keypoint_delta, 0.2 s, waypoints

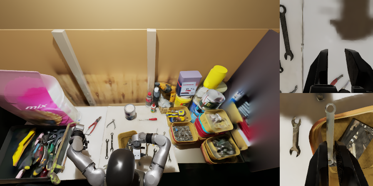R -2 944 250, 1 99 -12, -100 1 -4, 8. L -389 920 268, 3 98 -18, -99 1 -15, 21. Camera 1051, 2 75 66, 100 -2 0

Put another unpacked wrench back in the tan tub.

R471498512490501504506501504 L500500500504500501496500499
